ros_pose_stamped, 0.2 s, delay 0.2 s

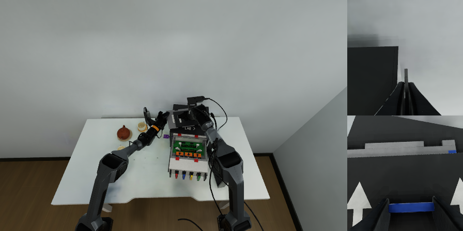R 546 -154 217, 55 7 -83, 13 -99 0, 44. L 587 -19 195, 84 -54 0, 0 0 100, 3. Camera -51 -34 945, 64 -2 -77, -3 -100 1
right_pose: {position: {x: 0.5456, y: -0.1542, z: 0.2169}, orientation: {x: -0.955, y: -0.065, z: -0.287, w: 0.019}}
right_gripper: {position: 0.0438}
left_pose: {position: {x: 0.5875, y: -0.0188, z: 0.1955}, orientation: {x: 0.620, y: 0.340, z: 0.337, w: 0.621}}
left_gripper: {position: 0.0028}

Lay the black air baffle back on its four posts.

right_pose: {position: {x: 0.5052, y: -0.1533, z: 0.2423}, orientation: {x: -0.962, y: -0.033, z: -0.271, w: 0.010}}
right_gripper: {position: 0.0374}
left_pose: {position: {x: 0.5874, y: -0.0189, z: 0.1955}, orientation: {x: 0.621, y: 0.339, z: 0.338, w: 0.621}}
left_gripper: {position: 0.0000}
